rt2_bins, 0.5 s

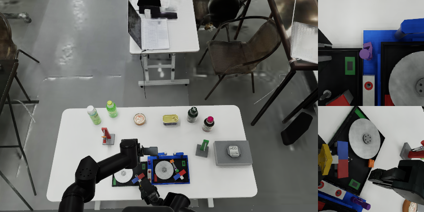R 342 48 74, 60 43 -68, 58 -81 0, 16. L 485 94 50, 0 -3 -100, -100 -6 0, 13. Camera 70 -49 1437, 49 2 -87, 3 -100 0

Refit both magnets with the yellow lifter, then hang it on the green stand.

0 128 128 128 128 128 128 255 128 128 122 129 121 128 225
